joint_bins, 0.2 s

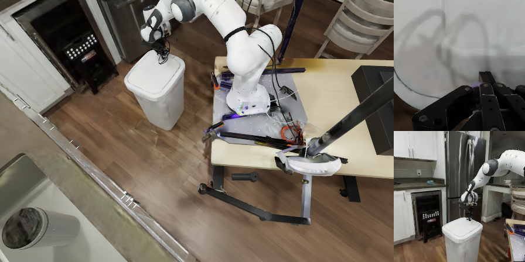R joints -42 67 -1 -79 1 138 73, 480 -447 -319, -11 9 -99, 90 -42 -14, 1. Camera 179 653 773, 3 -45 -89, -100 -7 0

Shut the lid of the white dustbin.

128 122 128 123 128 127 128 3
